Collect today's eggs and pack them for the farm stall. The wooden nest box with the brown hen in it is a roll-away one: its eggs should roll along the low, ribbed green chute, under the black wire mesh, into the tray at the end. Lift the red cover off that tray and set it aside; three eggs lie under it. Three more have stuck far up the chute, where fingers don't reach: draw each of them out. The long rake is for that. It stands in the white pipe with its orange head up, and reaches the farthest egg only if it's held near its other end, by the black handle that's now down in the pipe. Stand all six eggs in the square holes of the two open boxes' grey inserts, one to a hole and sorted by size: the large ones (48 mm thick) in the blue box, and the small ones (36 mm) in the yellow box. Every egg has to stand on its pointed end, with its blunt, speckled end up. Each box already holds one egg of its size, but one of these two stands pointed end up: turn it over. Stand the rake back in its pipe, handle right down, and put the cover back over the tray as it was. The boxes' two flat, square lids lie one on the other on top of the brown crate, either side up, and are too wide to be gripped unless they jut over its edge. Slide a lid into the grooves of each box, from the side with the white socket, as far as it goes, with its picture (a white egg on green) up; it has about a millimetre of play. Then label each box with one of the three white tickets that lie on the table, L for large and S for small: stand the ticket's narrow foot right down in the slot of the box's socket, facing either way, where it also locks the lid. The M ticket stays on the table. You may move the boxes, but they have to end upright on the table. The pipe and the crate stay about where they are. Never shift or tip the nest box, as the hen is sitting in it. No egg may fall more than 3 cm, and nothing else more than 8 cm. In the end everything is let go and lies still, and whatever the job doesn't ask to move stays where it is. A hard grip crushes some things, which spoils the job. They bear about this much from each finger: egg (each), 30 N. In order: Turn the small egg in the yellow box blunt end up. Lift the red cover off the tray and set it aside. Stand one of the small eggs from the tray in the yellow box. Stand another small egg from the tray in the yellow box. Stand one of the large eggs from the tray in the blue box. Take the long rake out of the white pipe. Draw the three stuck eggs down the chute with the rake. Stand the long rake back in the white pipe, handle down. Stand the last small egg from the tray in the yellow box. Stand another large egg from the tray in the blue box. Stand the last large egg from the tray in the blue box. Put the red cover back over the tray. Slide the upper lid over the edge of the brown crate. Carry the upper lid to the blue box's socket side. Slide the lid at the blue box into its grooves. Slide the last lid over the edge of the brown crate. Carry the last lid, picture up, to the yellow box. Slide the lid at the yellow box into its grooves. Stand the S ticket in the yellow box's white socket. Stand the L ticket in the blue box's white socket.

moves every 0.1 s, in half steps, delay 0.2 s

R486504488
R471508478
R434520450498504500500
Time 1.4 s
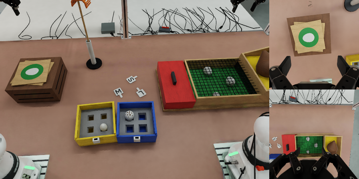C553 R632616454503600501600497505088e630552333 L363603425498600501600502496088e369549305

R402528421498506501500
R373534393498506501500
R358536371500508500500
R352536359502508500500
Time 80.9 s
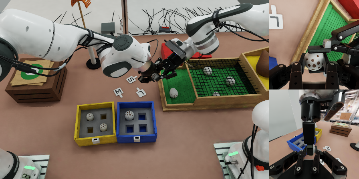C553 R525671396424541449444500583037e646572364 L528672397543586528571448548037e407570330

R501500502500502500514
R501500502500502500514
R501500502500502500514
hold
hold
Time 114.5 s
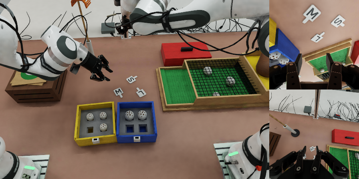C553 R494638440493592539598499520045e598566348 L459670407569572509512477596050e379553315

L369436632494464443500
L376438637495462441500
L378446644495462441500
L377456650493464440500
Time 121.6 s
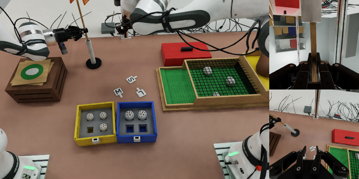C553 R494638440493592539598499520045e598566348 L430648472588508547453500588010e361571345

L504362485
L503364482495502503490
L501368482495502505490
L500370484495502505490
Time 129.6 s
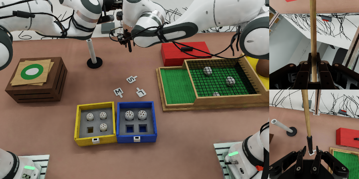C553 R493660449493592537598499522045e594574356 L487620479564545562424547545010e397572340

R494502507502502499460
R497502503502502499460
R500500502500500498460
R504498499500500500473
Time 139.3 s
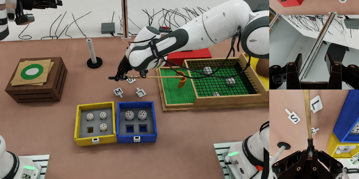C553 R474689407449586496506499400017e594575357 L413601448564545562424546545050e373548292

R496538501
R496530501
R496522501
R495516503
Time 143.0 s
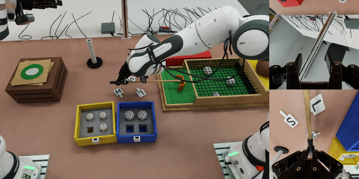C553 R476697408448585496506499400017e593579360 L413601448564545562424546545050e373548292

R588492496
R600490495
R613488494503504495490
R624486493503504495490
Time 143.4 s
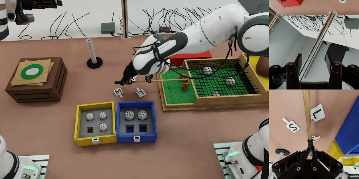C553 R483698409448585495507498400017e598577361 L413601447564545562424546545050e373548292

R628484492503502495490
R629484490505502495490
R630486492505502495490
R631488490505502495490
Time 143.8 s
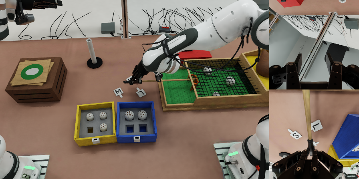C553 R498698410448585495506498400017e606572360 L413601447564545562424546545050e373548292

R629490490503502495490
R628490492503502495490
R627492489503502495490
R626492485503502495490
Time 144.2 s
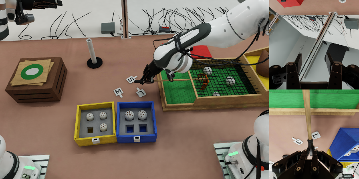C553 R513697410447585495506498400017e615567358 L413601447564545562424546545050e373548292

R618492475503500495490
R612492467504500493490
R592492464502500492490
R575492466502500490490e524464448
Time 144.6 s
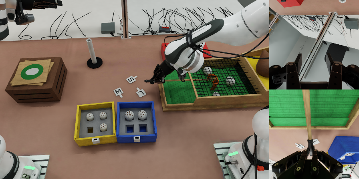C553 R527697410446584496506499400017e623564356 L413601447564545562424546545050e373548292

R553492472502500490490e513472458
R538492479502500492490
R534496480502500492490
R532498479502500492490
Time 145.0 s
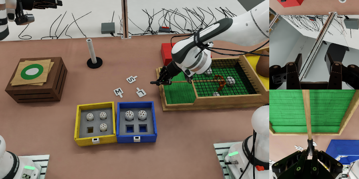C553 R533696406446584496506499400017e627561353 L413601447564545562424546545050e373548292

R536498466504502493490
R539498454504502491490
R542498443504502491490
R545498437505502489490
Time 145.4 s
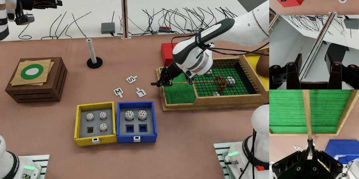C553 R533696403445584495506498400017e628560351 L413601447564545562424546545050e373548292

R543500439507502489490
R542502443507502487490
R538504456507502487490e480470441
R537504468507502489490
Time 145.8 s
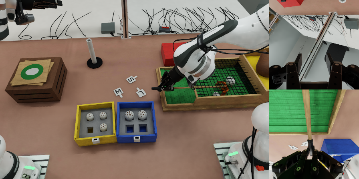C553 R534696393445583494506497400017e629558348 L413601447564545562424546545050e373548292

R535504486507502489490
R534502496507502489490
R532504502507504489490
R532504504506504491490
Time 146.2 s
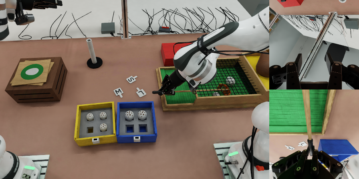C553 R535696389446584494507498400017e628557345 L413601447564545562424546545050e373548292

R530504504506504491490
R530502504506502491490
R526502503504502491490
R518500503504502493490
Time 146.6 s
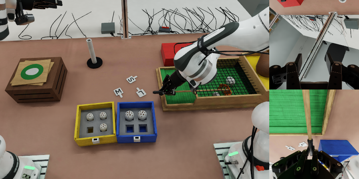C553 R537696389447585496506499400017e628556344 L413601447564545562424546545050e373548292

R510498501
hold
hold
hold
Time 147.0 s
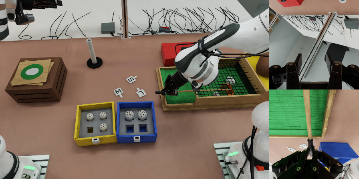C553 R539696390450586498506501400017e627555341 L413601447564545562424546545050e373548292

R496500499
R496502499
R496502499
R496502499
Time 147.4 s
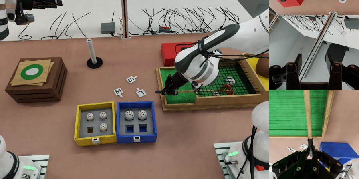C553 R539696390450587498505501400017e626555340 L413601447564545562424546545050e373548292

R496502499
R496502499
R496500501
R496500501
R496500501
R497500503
R491500502
R485500502
R469500500
R454500501
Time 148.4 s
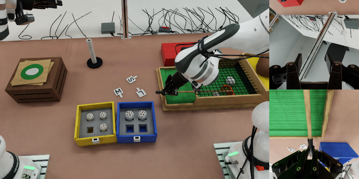C553 R539696389450587498505500400017e626555341 L413601447564545562424546545050e373548292

R440500499
R430500501
R419500500
R413502500
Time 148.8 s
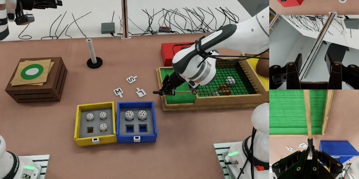C553 R533696389450586496505499400017e624556343 L413601447564545562424546545050e373548292

R405504500
R399504499
R395504500
R393504499
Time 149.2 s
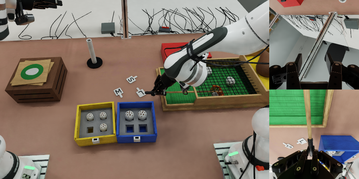C553 R519696388450586496505499400017e617559346 L413601447564545562424546545050e373548292

R393506499
R393506499
R393506499
R392506501
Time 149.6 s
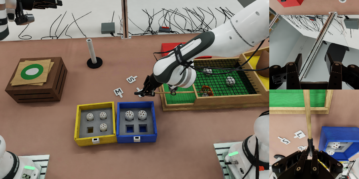C553 R506695387450586496505498400017e609562348 L413601447564545562424546545050e373548292

R394506502
R395508500
R397508498
R401508499
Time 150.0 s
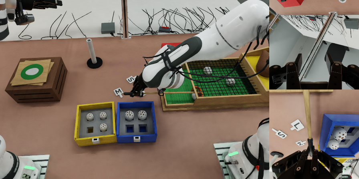C553 R490695386450586497504499400017e599566348 L413601447564545562424546545050e373548292

R407508499
R416508499
R428508498
R436508498
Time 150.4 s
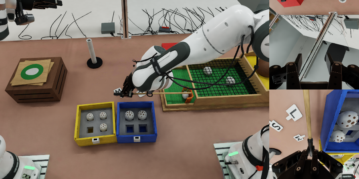C553 R479695386449586497504499400017e593569348 L413601447564545562424546545050e373548292

R451508498
R461508498
R475508500
R484506500
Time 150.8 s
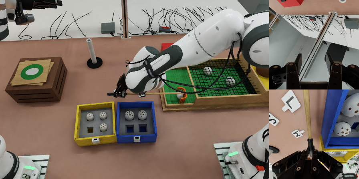C553 R472696386449586497504499400017e588572347 L413601447564545562424546545050e373548292

R488506499
R488506497
R489506495
R489506495
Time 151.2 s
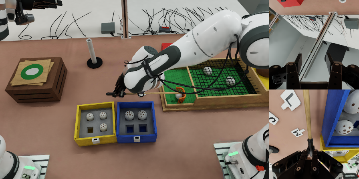C553 R471696386449586497504499400017e587573347 L413601447564545562424546545050e373548292

R491506496
R492504498
R496502501
hold
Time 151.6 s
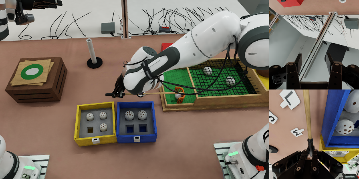C553 R470697385450586497505500400017e587573347 L413601447564545562424546545050e373548292

hold
hold
hold
hold
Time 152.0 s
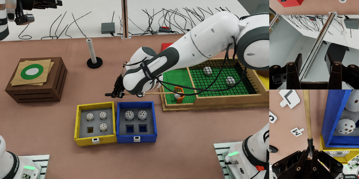C553 R470697386450586497505500400017e586574347 L413601447564545562424546545050e373548292

hold
hold
hold
hold
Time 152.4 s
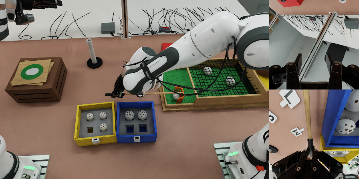C553 R470697386450586497505500400017e587574348 L413601447564545562424546545050e373548292

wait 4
R508500500
R514502502
R530502506
R545504509
R567502511
R582496509
R600490505
R614484498
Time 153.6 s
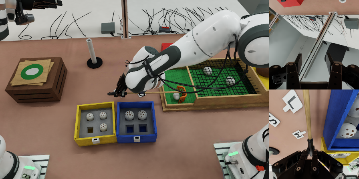C553 R477699389450586497504499400017e591572350 L413601447564545562424546545050e373548292

R622480492
R627480489
R629482488
R629484490
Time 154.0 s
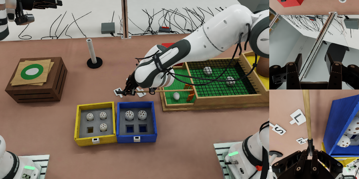C553 R489698391449586496505498400017e599569353 L413601447564545562424546545050e373548292

R625486495
R624486501504502499490
R619486512504506499490
R614488521505510497490
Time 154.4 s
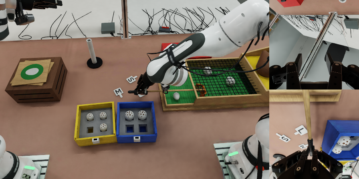C553 R505698392448585496505498400017e609565353 L413601447564545562424546545050e373548292

R612490531505512497490e543464460
R608490536505512497490
R606488536505512497490
R606486531503510497490
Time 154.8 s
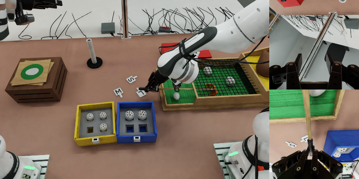C553 R520698399448585499498498400017e617562353 L413601447564545562424546545050e373548292

R608486523503510497490
R609488518503508497490
R611490510503506495490
R613494504501504494490
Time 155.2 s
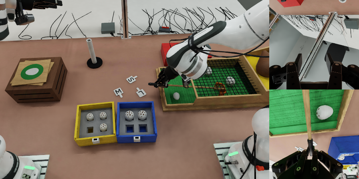C553 R534698406448585503492499400017e623560351 L413601447564545562424546545050e373548292

R614498498502502492490
R613502494502502492490
R612502490502498492490
R609502487502494492490
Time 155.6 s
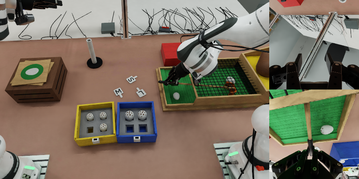C553 R549699410449586504489498401017e628558347 L413601447564545562424546545050e373548292

R594498495504488493490
R583496505503482495490
R559492519503478495490
R538492530503476495490
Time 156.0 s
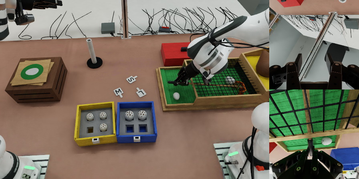C553 R562700411450587502493499400017e630557345 L413601447564545562424546545050e373548292

R519488532503480497490
R503488530502486500490
R494492517500492502490
R490498508
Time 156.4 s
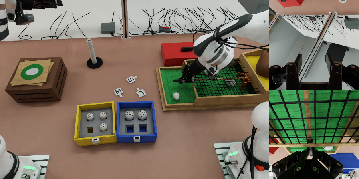C553 R568700415452588498504500400017e632557345 L413601447564545562424546545050e373548292

R489500501
R492502498
R492500498
R494500500
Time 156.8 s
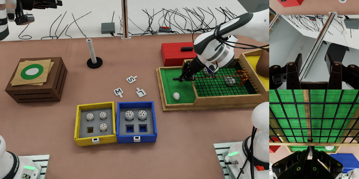C553 R567699416452588498505500400017e632557345 L413601447564545562424546545050e373548292

R496498501
hold
hold
hold
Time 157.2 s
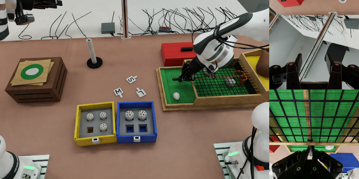C553 R567699416452587497506500400017e632557346 L413601447564545562424546545050e373548292

hold
hold
hold
hold
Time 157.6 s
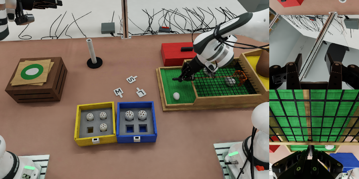C553 R567699416452587497506500400017e632557346 L413601447564545562424546545050e373548292

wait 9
R494500499
R488500499
R476498498
R464498497
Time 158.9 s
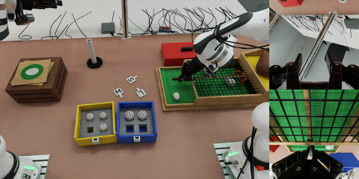C553 R566699416452587497506499400017e632557346 L413601447564545562424546545050e373548292

R453496498
R444496500
R435496502504502501490
R429494504
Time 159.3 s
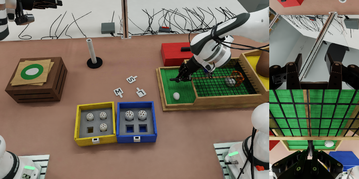C553 R560698415452587495506498400017e631557347 L413601447564545562424546545050e373548292

R418492504503502503490
R412490504
R406492503503502505490
R404494504503502505490
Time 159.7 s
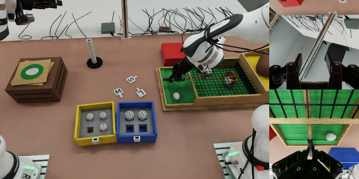C553 R549697414451587496506498400017e628559349 L413601447564545562424546545050e373548292

R403496506
R405500507
R405502507
R405504507
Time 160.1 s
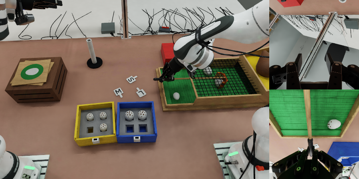C553 R532696412450586496506498400017e623561352 L413601447564545562424546545050e373548292

R405504507
R403504508
R403504508
R403504508
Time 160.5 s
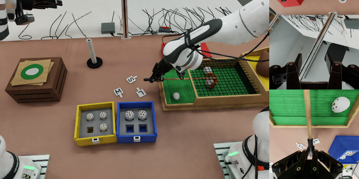C553 R518696411450586495506498400017e616565355 L413601447564545562424546545050e373548292

R403504508
R403502508
R402502510
R400502510
